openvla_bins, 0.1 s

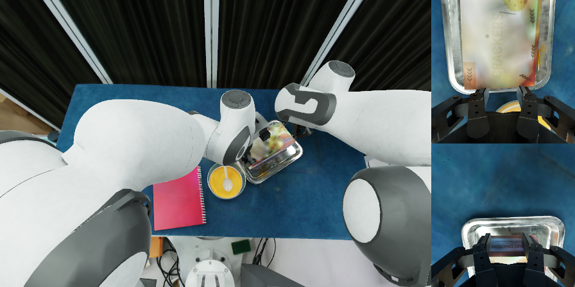R 276 -50 870, -12 42 90, 51 80 -31, 45. L 94 53 816, 14 48 87, 52 71 -48, 41. Camera 832, 3 -38 -92

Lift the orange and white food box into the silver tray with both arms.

130 129 132 128 128 129 137 128 129 131 127 128 130 123
